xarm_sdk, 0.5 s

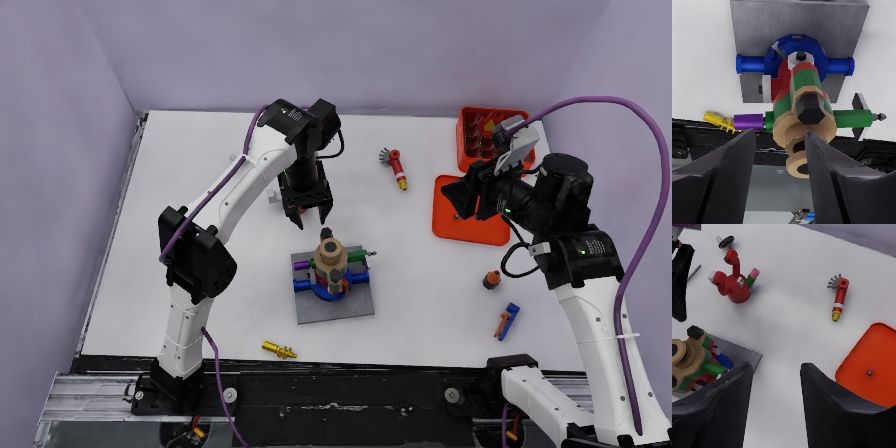R 284 -194 340, 79 53 -31, 51 -85 -14, 34. L 304 60 194, 6 -4 -100, 22 -97 5, 36. Camera -166 15 965, 51 0 -86, 0 -100 0
right.set_servo_cartesian([283.7, -193.9, 339.9, -155.4, -69.8, 7.8])
right.set_gripper_position(329)
left.set_servo_cartesian([304.0, 60.4, 194.4, 177.1, -2.9, 13.1])
left.set_gripper_position(348)

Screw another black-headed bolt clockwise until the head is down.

right.set_servo_cartesian([283.7, -194.1, 340.0, -155.6, -69.9, 8.0])
right.set_gripper_position(327)
left.set_servo_cartesian([305.7, 47.1, 194.2, 174.6, -1.6, 34.9])
left.set_gripper_position(347)
